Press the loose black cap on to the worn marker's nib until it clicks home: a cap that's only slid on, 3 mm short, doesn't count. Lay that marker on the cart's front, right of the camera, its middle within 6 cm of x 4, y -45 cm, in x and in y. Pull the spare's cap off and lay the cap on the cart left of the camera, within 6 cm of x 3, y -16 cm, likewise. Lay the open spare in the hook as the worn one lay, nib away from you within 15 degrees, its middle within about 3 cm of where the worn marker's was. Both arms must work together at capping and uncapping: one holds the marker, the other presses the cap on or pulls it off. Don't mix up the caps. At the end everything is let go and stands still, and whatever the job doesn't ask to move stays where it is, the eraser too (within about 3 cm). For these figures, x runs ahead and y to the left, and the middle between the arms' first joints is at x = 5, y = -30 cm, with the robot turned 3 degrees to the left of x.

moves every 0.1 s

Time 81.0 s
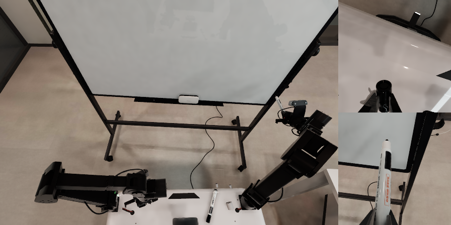C554 R641696391494548588600501506015 L471715287503600500593497538015

R561495517501514500490 L496501500
R551497519501510499490 L496501500
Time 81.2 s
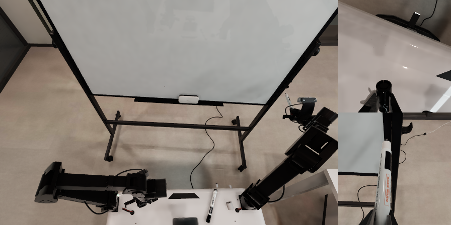C554 R655695396503547588600501496015 L471715287504600500592497539015

R533499516500505500490 L496501500
R522501510499503500490 L496501500
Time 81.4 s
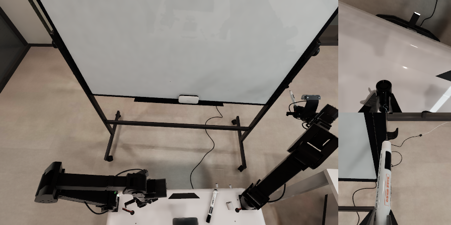C554 R659695399505546588600500494015 L471715287504600500592497539015

R512501505 L496501500
R506501501 L497500500
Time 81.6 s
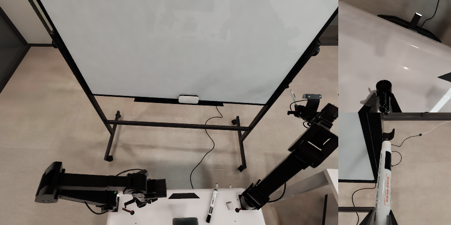C554 R661695400505547588600501494015 L471715287502600500592498539015

R504500500 L498500500
R504500500
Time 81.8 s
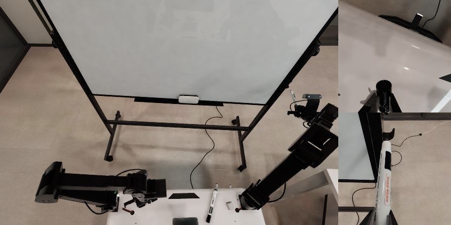C554 R661695400505547588600501494015 L470715287502600500592498540015

R504500500
R504500500
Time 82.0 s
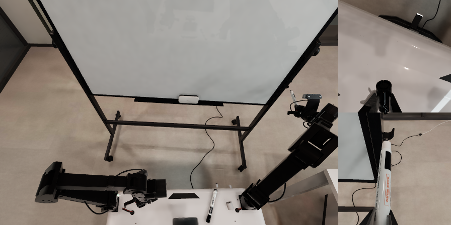C554 R661695400505547588600501494015 L470715287502600500592498540015

R504500500
R503500500
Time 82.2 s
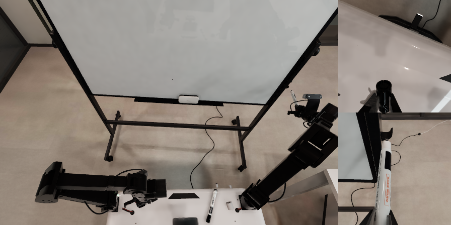C554 R662695400506547588600500493015 L470715287502600500592499540015

hold
hold
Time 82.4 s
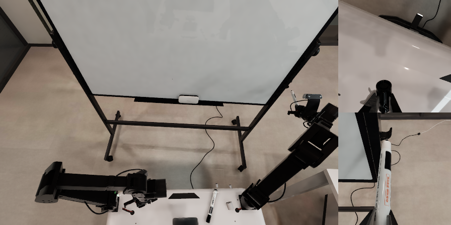C554 R662695400506548588600500493015 L470715287501600500592499540015

hold
R501499507 L500505500
R502499514 L500511499
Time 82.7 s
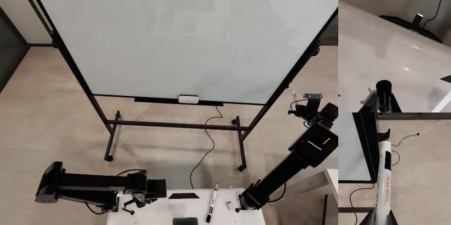C554 R663695401507547588600500492015 L470716286501600500592499540015

R503500531502500500490 L500516498
R502501543 L502518498
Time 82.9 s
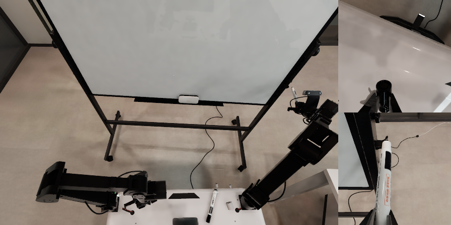C554 R664695408507546588600500492015 L469719286501600500592499540015

R502502549502500501490 L502518498
R503501548502500501490 L503517498
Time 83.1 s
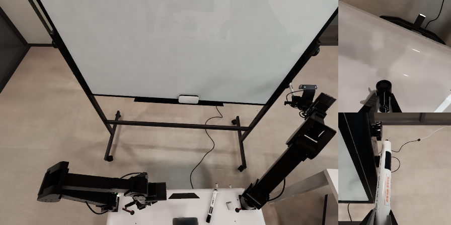C554 R663695418506544589600500493015 L469722286500600500592499540015

R502503539 L503514499
R500505531 L502511499
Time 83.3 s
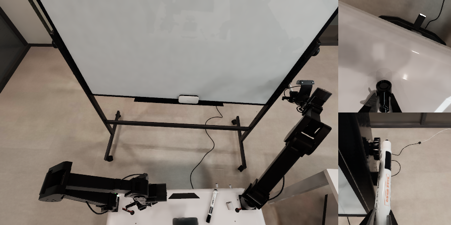C554 R664695426506544590600500493015 L470725285501600500592499540015

R498508520 L502509500
R498510512 L502508500
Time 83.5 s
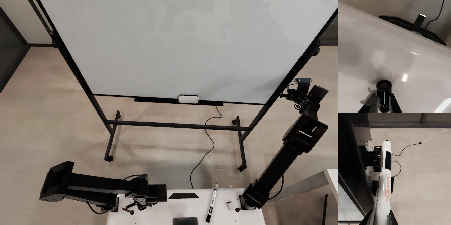C554 R663697429506544590600501493015 L470726285501600500592499540015

R499511504 L502505500
R500510501 L501502500
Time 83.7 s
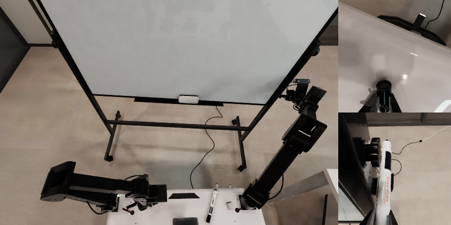C554 R663699430506545589600501493015 L470727285501600500592499540015

R499504501
R499503501
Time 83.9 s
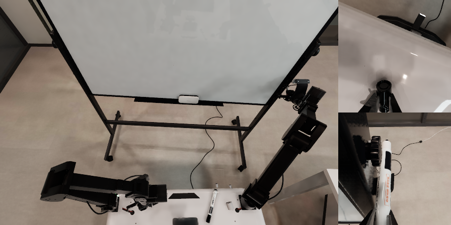C554 R663699430506544589600501493015 L470727285501600500592499540015

R499502500
R499502500
R499502500
R499502500
R499502500
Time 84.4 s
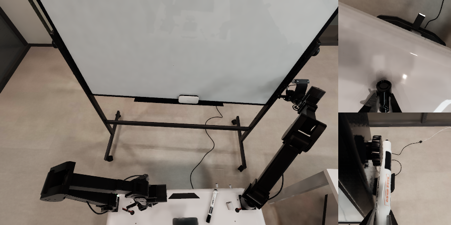C554 R663700430506544589600501493015 L470727285501600500592499540015

hold
hold
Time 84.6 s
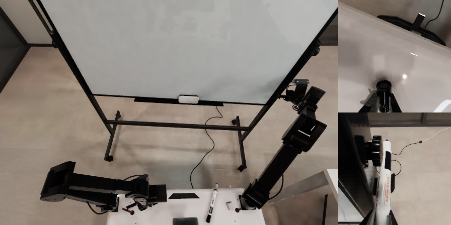C554 R663700430506544590600501493015 L470727285501600500592498540015

R500501499500500500522 L500500500500500500520
R500501499500500500522 L500500500500500500520
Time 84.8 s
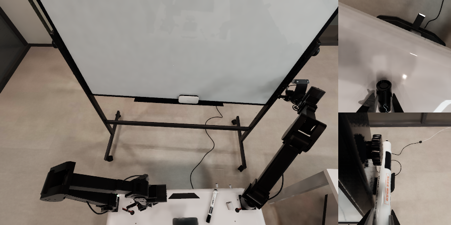C554 R663700430506544589600501493025 L470727285502600500592498540025

R500500499500500500517 L500500500500500500516
R500498500
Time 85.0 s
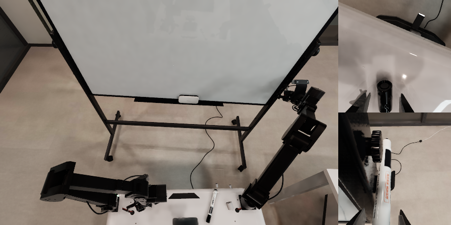C554 R663700430506545589600501492035 L470727285502600500592498540034

hold
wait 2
R500498494 L500495500
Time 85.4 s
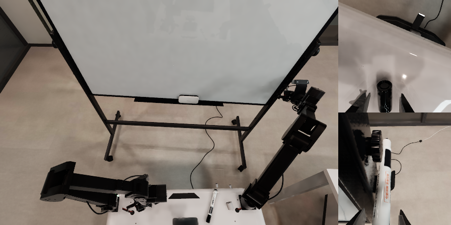C554 R663701430506545589600501492035 L470727285502600500592498540034

R499498488 L500490500
R498495476 L500477500
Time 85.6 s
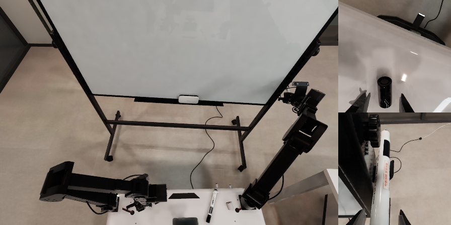C554 R663702426507546589600502491035 L470725285502600500592498540034

R496490469 L499468500
R495487466 L498466500
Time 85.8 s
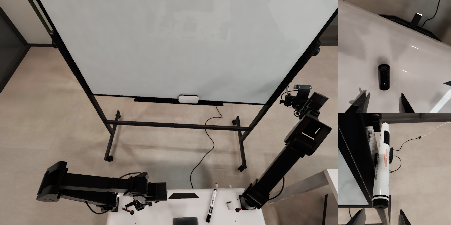C554 R662701421507546589600502491035 L471720285503600500592497540034

R495485466 L496468500
R495488475 L496477500
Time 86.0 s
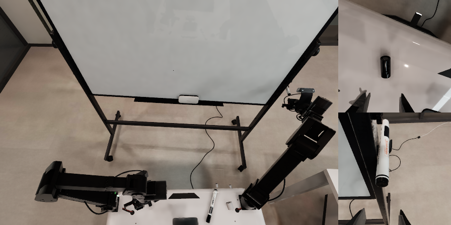C554 R662699413507545589600502491035 L471713285502600500592498540034

R496490484 L496485500
R496495494 L498493500
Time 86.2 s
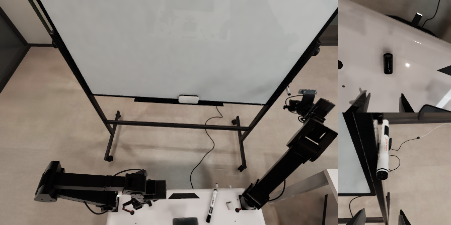C554 R662697410508545589600502491035 L470710285501600500592498540034

R496497498 L500497500
R497497500
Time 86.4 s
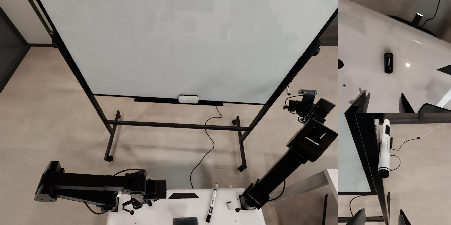C554 R662698410507545589600502491035 L470710285501600500592499540034

R498497501
R498496501
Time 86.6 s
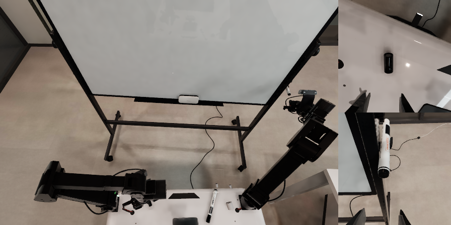C554 R662698410507545589600502491035 L470710285501600500592499540034

R498497501
R498497501
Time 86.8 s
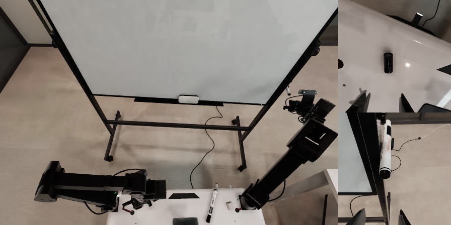C554 R661697410507544589600501492035 L470710285501600500592499540034

R499498501
hold
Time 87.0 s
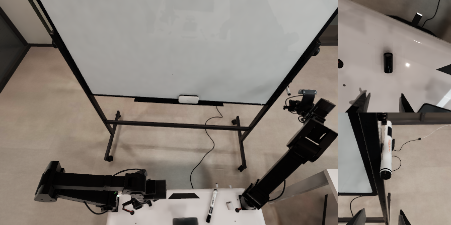C554 R661697410506544589600501492035 L470710285501600500592498540034

hold
hold
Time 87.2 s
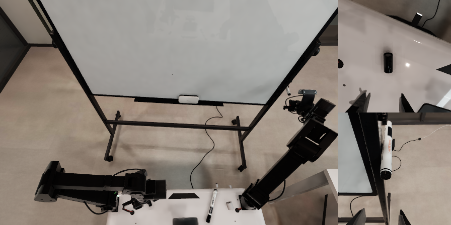C554 R661697410506544590600501492035 L470710285501600500592498540034

hold
hold
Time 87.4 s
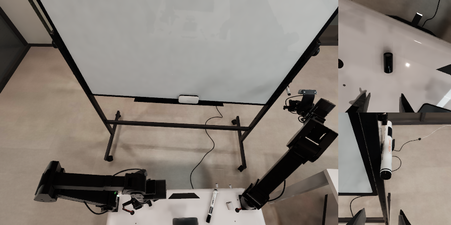C554 R661697410506544590600501492035 L470710285501600500592498540034

hold
hold
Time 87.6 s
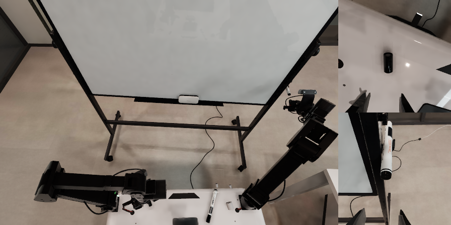C554 R661697410506544590600501492035 L470710285501600500592498540034

hold
hold
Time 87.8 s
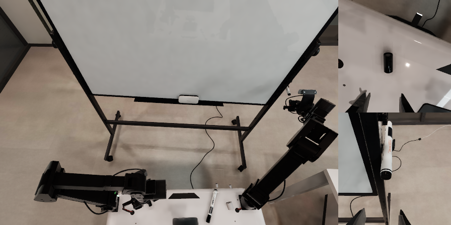C554 R661697410506544590600501492035 L470710285501600500592498540034

hold
hold
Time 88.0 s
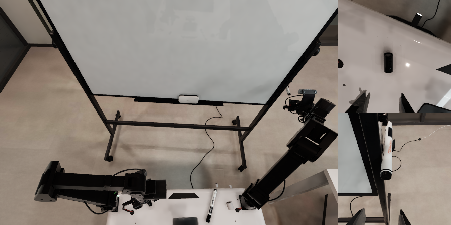C554 R661697410506544590600501492035 L470710285501600500592498540034

done
